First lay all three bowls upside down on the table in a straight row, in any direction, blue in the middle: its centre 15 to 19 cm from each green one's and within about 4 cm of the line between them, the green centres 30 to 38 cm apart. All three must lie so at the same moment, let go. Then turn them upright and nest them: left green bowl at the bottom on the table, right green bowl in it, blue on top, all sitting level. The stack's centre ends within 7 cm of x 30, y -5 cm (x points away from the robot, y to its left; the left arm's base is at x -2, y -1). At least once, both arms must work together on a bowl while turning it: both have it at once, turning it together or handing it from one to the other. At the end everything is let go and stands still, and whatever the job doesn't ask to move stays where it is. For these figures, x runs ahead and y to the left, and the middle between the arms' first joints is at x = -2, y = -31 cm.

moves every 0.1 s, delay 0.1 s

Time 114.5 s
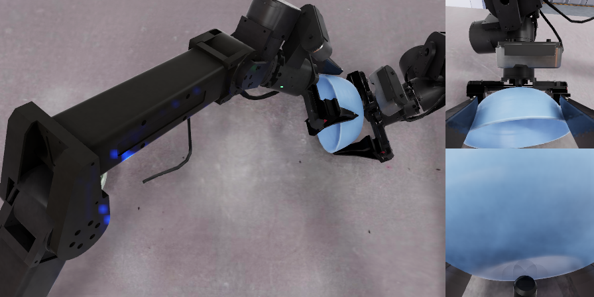C560 R548644341421561493492501600089 L547617342588546506509496400089

R516511504500503497500 L477478491500500493500
R512509503500502497500 L475482482496496493500
R508507501 L481480486497496493500
R503505500 L491485485497494493500
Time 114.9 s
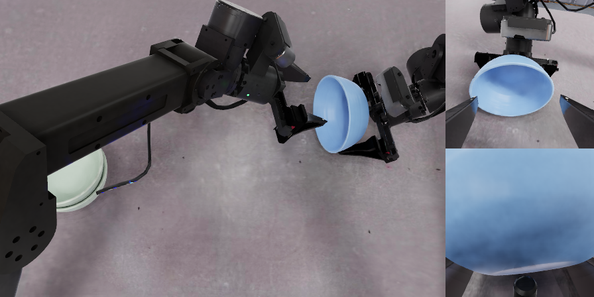C560 R552646342421561495494501600089 L536618338588547510516491402089

R502502500 L496496477495491494500
R501502500 L501495479496494494500
L510490483497494493500
L513489486498494493500
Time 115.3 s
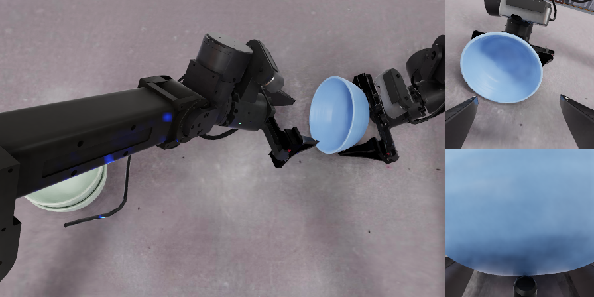C560 R552646341422562495494501600089 L532623331585550518529484406089

L515490486497494494500
L513487489498497494500
L512483495499498493500
L513481498499498493500
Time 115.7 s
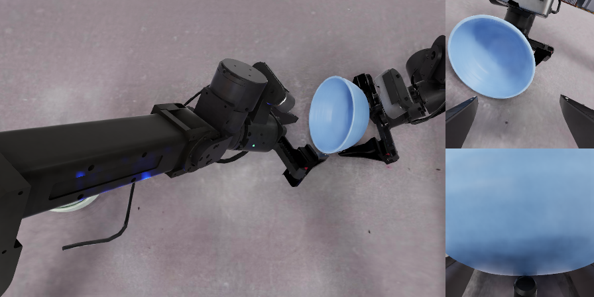C560 R552647341422562495494501600089 L535627327582552524539479410089

L515481497499498493500
L515482497499499494500
L514482499500500494500
L513482499500500494500
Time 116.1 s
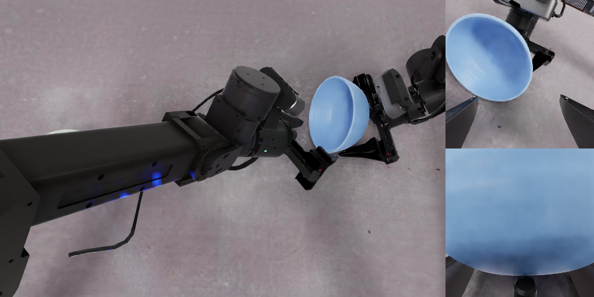C560 R552647341422562495494501600089 L538627326581552528545476414089

L513483498499500494500
L512483498499501494500
L509482499500502494500
L506482499501503494500
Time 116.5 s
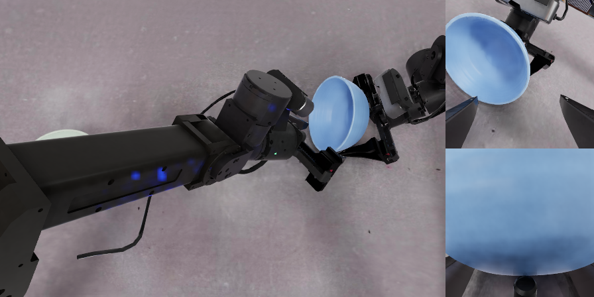C560 R552647341422563495494501600089 L541628325579553530549474416089

L506482499502504494500
L506481499502504494500
L506481499502504494500
L505483500501503495500
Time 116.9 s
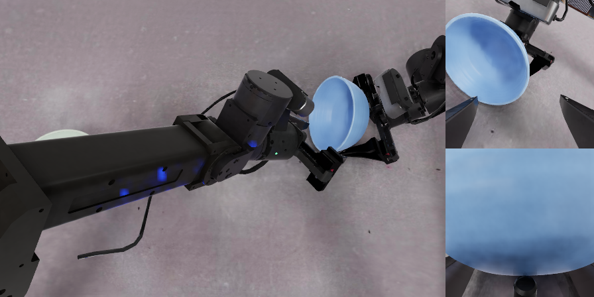C560 R552647342422563495494501600089 L541627325580552529548474416089

L503487501501502496500
L501494500
hold
hold
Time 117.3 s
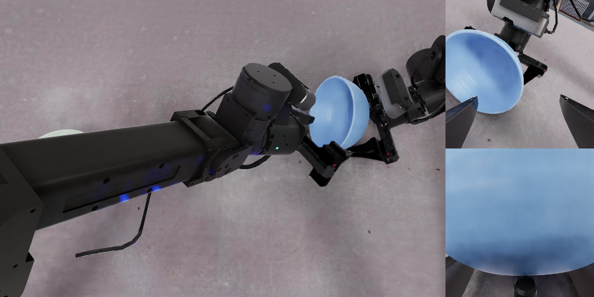C560 R552647342422563495494501600089 L542624325583549528545473415089

hold
hold
hold
L512507504502499503460
L524514508504498506460
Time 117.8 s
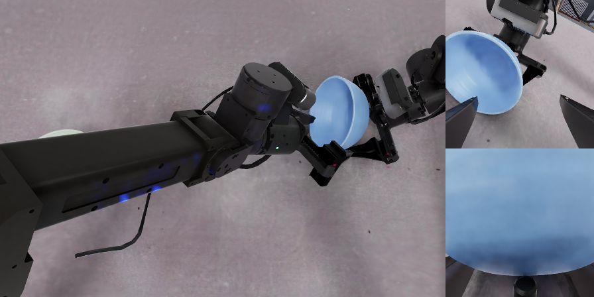C560 R552647342422563495494501600089 L543623326583548528545473415082

L527519508504497507460
L522520507503497507460
L512513507502497505460
L506508505502498504474
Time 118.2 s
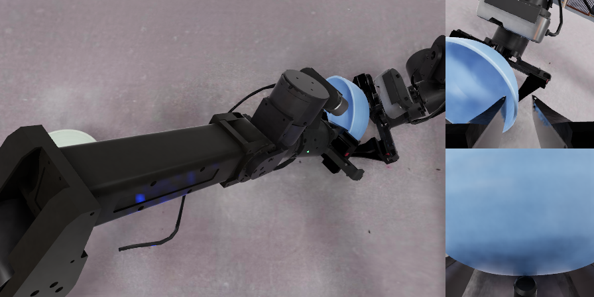C560 R552647342422563495494501600089 L552628327579552532548479415017

L502505502501499502493
L501505501501500502495
L501504501501500501495
L501504501501500501495
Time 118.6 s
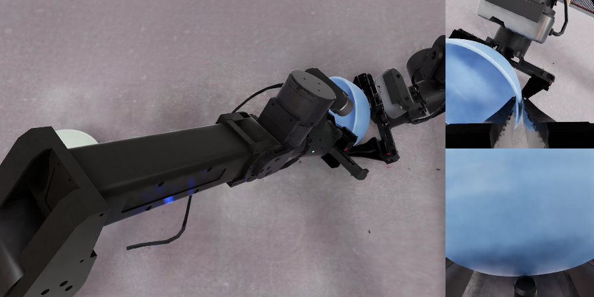C560 R552647342422563495494501600089 L553629328578553534550480415006

L501504501
L501504501
L490494499499499503495
L478483497498498504495
R504494498 L467479495496496507495
R510488496 L465476497496494507495
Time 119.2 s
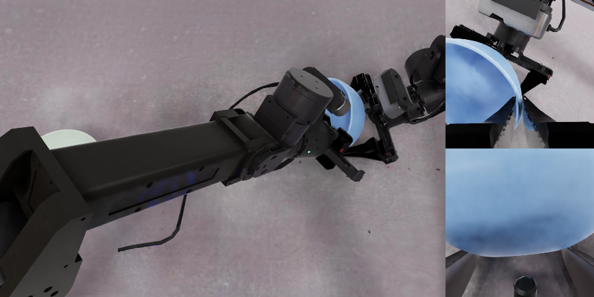C560 R552647341422563494494502600089 L549626327575557533551481416006

R510486497 L469483496496494507495
R509484496 L467489493495494509495
R507484493 L464490491493494511495
R507484491 L460488492493493511495
